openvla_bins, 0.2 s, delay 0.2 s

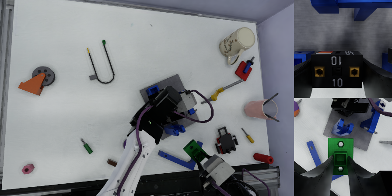R 162 180 525, -53 -56 64, 73 -68 1, 22. L 69 28 684, 47 -20 86, 41 91 -1, 68. Camera 700, 23 -12 -97

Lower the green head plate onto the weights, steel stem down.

128 128 128 128 128 128 0 126 127 129 128 128 128 85
